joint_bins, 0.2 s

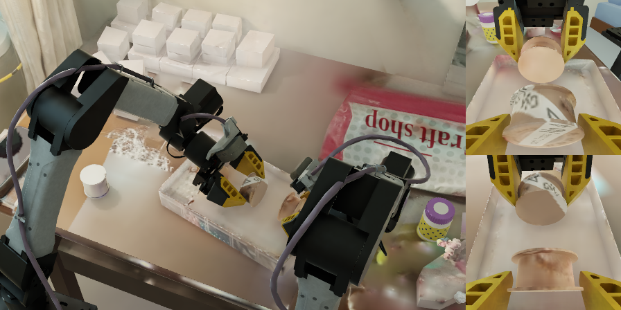R joints -10 96 49 -36 -53 -81, 298 -145 76, 20 78 -59, 97 -26 -1, 57. L joints -19 122 72 -26 72 74, 320 -49 73, -24 -92 -31, -97 25 3, 56. Camera -385 -273 1052, 60 22 -77, 34 -94 0

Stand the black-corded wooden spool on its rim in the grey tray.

128 128 128 128 128 128 112 128 128 128 127 128 128 113
